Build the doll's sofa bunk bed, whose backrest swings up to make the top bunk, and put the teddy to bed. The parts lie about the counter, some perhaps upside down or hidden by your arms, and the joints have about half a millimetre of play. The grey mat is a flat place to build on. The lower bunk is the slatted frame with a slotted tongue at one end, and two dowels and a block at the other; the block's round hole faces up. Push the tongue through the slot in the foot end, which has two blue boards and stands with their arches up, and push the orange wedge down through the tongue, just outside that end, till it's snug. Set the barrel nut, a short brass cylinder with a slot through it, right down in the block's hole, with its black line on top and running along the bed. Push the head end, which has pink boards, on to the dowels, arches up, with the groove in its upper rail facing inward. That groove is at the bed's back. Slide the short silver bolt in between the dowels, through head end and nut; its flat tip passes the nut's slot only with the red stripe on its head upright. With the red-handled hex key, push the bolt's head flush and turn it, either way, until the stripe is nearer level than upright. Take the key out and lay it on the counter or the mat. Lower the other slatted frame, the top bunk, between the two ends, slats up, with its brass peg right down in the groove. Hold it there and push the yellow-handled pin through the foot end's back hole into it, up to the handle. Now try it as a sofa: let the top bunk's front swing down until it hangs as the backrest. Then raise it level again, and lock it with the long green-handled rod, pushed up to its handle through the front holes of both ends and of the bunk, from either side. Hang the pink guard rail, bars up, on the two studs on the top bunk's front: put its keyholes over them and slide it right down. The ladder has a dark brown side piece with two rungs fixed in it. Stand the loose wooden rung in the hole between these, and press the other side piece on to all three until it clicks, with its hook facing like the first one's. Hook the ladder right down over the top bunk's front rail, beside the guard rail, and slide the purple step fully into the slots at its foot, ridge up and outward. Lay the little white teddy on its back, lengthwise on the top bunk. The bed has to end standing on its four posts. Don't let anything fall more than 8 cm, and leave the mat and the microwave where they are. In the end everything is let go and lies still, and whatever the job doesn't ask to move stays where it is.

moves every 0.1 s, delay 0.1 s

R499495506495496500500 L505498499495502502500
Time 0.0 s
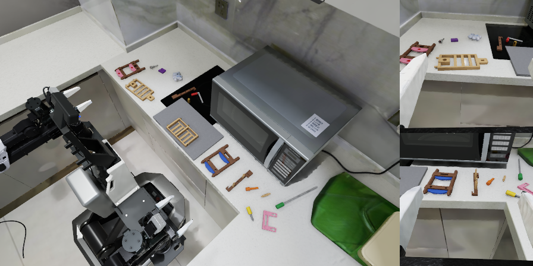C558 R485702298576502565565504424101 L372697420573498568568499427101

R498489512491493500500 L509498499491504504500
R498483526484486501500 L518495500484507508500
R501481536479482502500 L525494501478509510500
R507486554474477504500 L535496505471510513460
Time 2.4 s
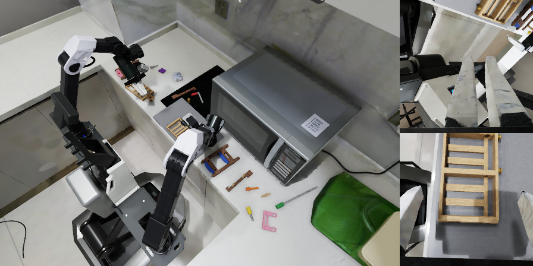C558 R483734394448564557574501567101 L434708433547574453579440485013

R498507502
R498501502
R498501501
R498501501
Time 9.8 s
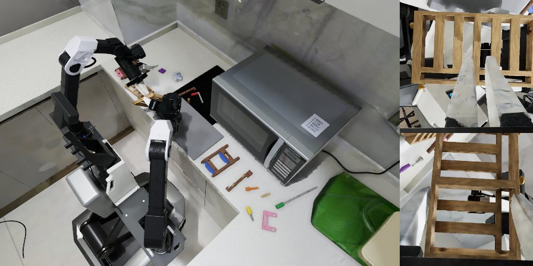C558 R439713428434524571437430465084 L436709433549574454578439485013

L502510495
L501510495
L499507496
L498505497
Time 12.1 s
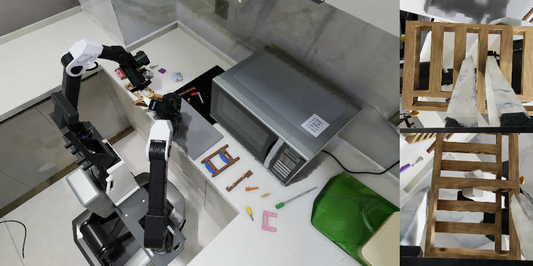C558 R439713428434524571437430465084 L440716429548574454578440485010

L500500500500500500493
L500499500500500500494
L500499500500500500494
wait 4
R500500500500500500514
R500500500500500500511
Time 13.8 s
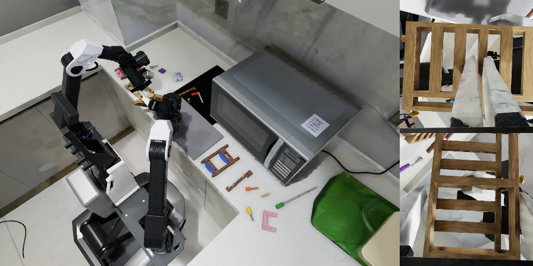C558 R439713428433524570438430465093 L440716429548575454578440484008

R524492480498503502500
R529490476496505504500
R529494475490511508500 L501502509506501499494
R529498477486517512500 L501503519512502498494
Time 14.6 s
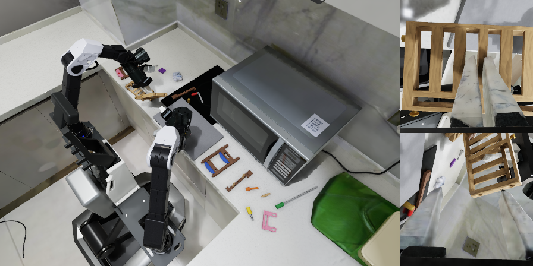C558 R458716412451532582458410510055 L440720441548584474575446463008

R531504471484525520481 L505521562536504499494
R532505472485526520493 L504526562535503501494
R531506472487527521500 L501534557532502504494
R530506472488527521500 L500537555530500505494
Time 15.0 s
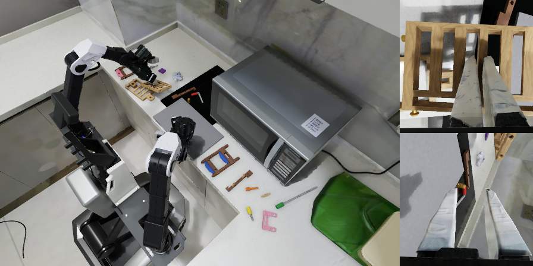C558 R470720402472540587496409540031 L444727466549586516571471436008

R531507471490528521500 L499534545525499505494
R531506472491529521500 L499530537521499505494
R531507472492529521500 L499527522512500503494
R531507472493529521500 L500525510505500501494
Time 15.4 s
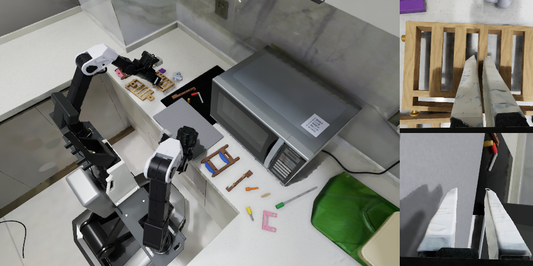C558 R482724391493547588542421545031 L445738483545578544572498430008

R531508471495530521500 L498520503
R531508472496531520500 L498514500
R531509472498531519500 L498507499
R531509472499531519500 L499503500
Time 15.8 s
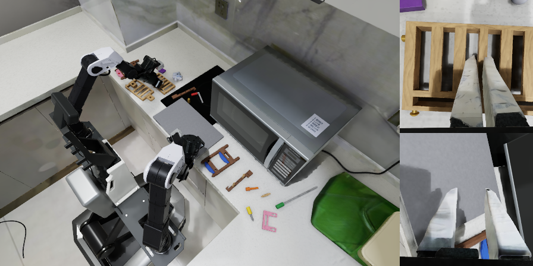C558 R494727381515553583579443522031 L445745484545577546572500430008

R531511471500532519500
R532510471501533518500
R531511471502533517500
R531512470503533516500
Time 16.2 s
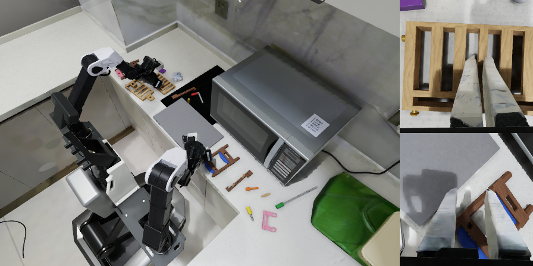C558 R507732369538559571592470475031 L445745484545577546572500430008

R530513470505533515500
R531514469506534514500
R528513472506530512500
R525512476505527510500
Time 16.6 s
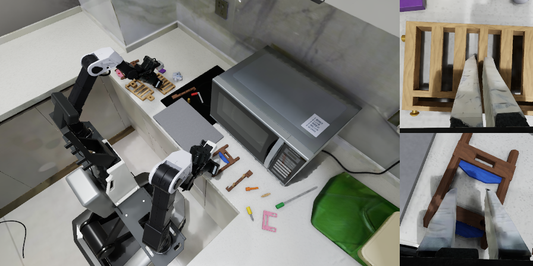C558 R517735359554562558578490438031 L445745485545576547572500430008

R518510482503520507500
R512508487502513505500
R507504493502507503500
R505503495500504501500
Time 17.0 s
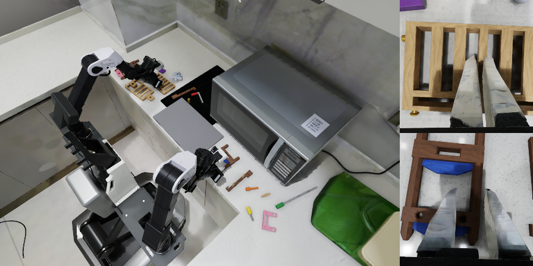C558 R523738353561564547561501421031 L445745485544577547572500430008

R503502498
R502502499
R501501499
R501502499
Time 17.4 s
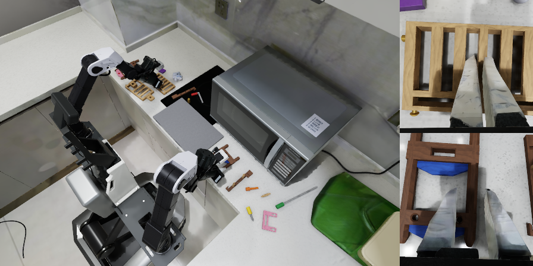C558 R524738352562564546559501419031 L445745485544577547572500430008

R501502499
R501501499
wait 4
R503509503 L500500500500500500514
R506517507
R508522508
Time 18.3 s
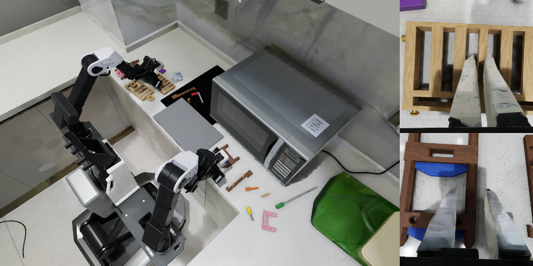C558 R525739353562564546559501419031 L445745485544577547572501430013

R508522507 L500500500500500500495
R509518506 L497494497500500500495
R508515506 L495489494
R505510504 L494484493
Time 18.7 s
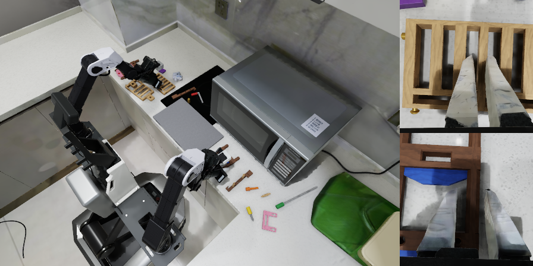C558 R528745355562564545558501419031 L444745484544577546572501431013

R502505502 L495484494
R500502501 L495487495
L496490496
R499501501500499500469 L497491497
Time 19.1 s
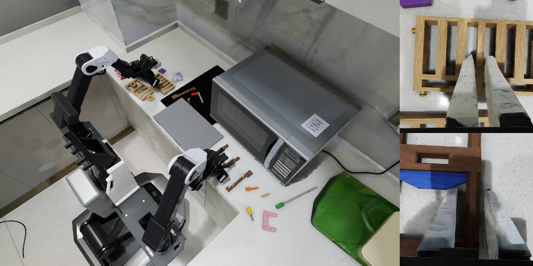C558 R529747356562564545558501418031 L442740482545576547572501431012

R499501501500499500469 L498491497
R499500500500499500483 L498491497
R499500500500500500487 L498491498
R500500500500500500487 L498493498
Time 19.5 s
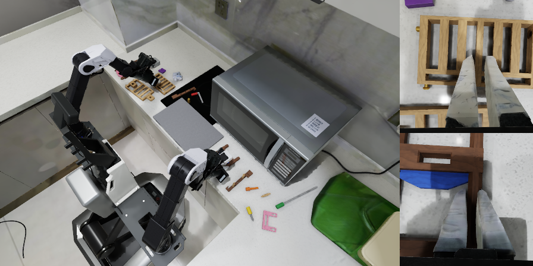C558 R529747356562564545559501419014 L441737481544576547572501431012

R500500500500500500487 L499496499
hold
hold
hold
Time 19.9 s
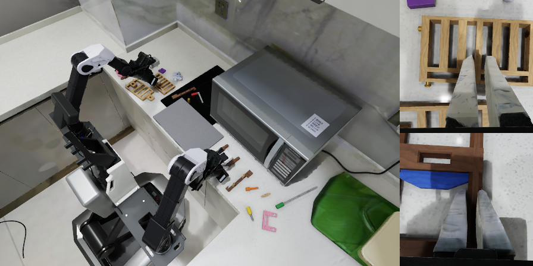C558 R529747356562564545559501419014 L441736481545576547572501431012

R500490500 L498497499499505503500
R499480500 L496496499499510505500
R493471505506502507490 L493493499497517508500
R488464512512505513490 L492490500496523510500
R483462518516508519490 L490488499494528511540
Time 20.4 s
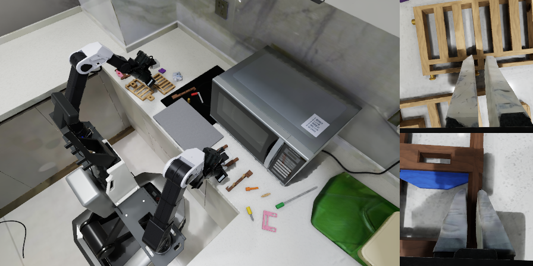C558 R526743356555570545554511416014 L436736477542585532552506415012

R478464520518509523490 L488488498493532510540
R475468520517510526490 L486491498491533506540
R474471519515512528490 L485493498490534502540
R474473519512513529490 L484496498490533496540
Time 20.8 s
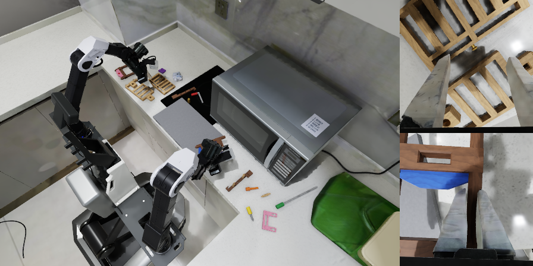C558 R517735362538576552532542415014 L431734474540591504509501400063

R474475519510513530490 L484498497490533492531
R475479519508514530490 L483503497491531486515
R475482518506514530490 L483506497491528481505
R474485518503514530490 L482508497493522479500
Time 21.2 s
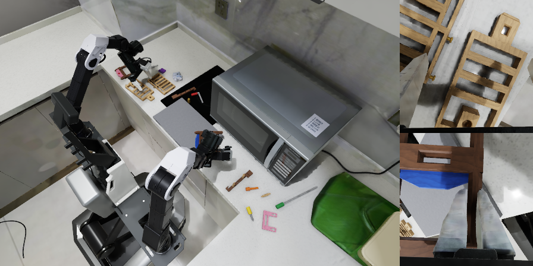C558 R507729368514581557490558419014 L424734471547583471459491409100

R474487518501515531490 L483509498494517479500
R474490518498516531490 L488507499496512483500
R475492517496515530490 L491506500497507487500
R474494517494515530490 L497502502500503492500
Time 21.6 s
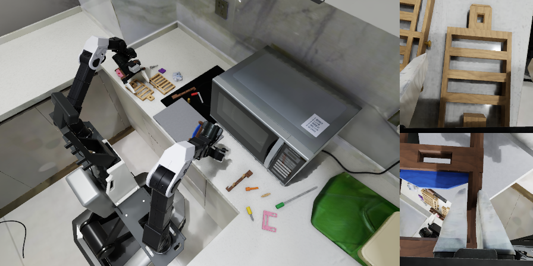C558 R496724374491582557447544428014 L418737469557567452437498423101

R474496516493515530490 L500500503
R477498514493513526490 L501498503
R480500512492511523490 L501498502
R487506508495507515490 L501498502
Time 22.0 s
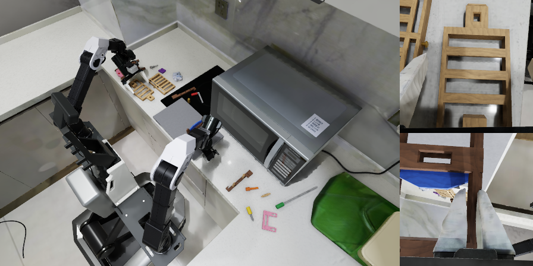C558 R487722380470579554420511441014 L417738469558564450435500424101

R492511505497503507490 L501498502
R496510502498502503490
R496507500
R497502501
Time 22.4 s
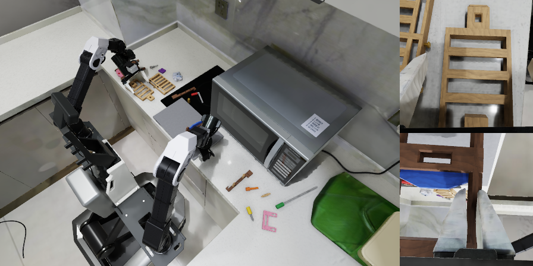C558 R485725382465577553416500445014 L417738469559564451435501424101

R498500500
hold
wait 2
R499501500
R499503500501499501490
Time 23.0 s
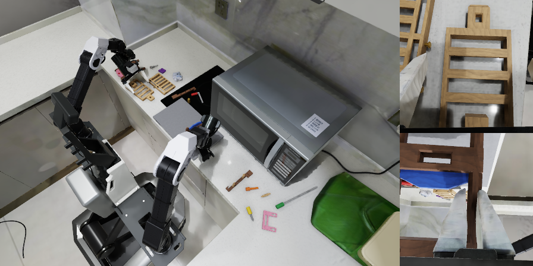C558 R484725382465577553416500445014 L417738469559564451435501424101

R499504500
R500505500
R500504500
hold
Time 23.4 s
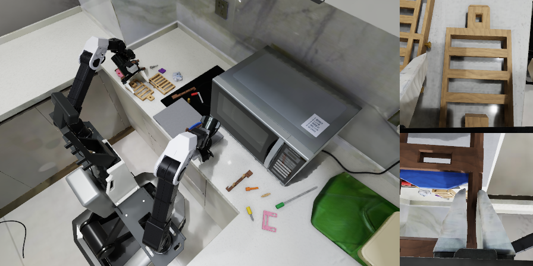C558 R484726382464577554417500445014 L417738469559564451435501424101

hold
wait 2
R501500500500499500514 L505509497499500500500
R500500500500499500513 L509517494498500501500
R500500500500500500510 L509519490
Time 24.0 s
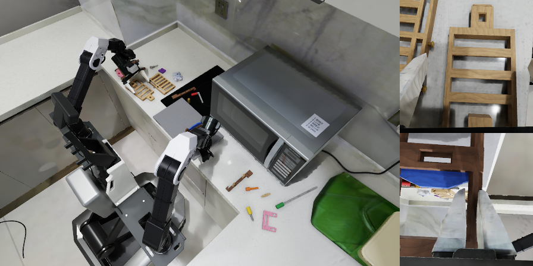C558 R484727382464576553417500444020 L418739470560564452436503423101

L510517488
R504494496 L509514488
R507488494 L509512488
R508484493 L505508491
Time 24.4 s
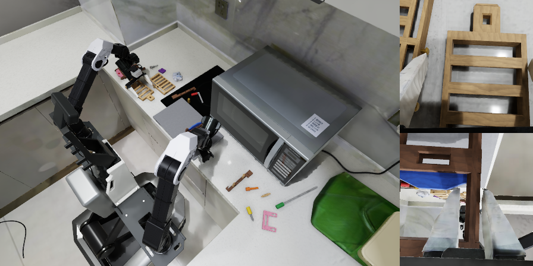C558 R484726380463577552417498444025 L422745467559564451436501423101

R507481495 L502503494
R505483496 L500501497
R505486497 L500501497
R504488497 L500501497499500500460
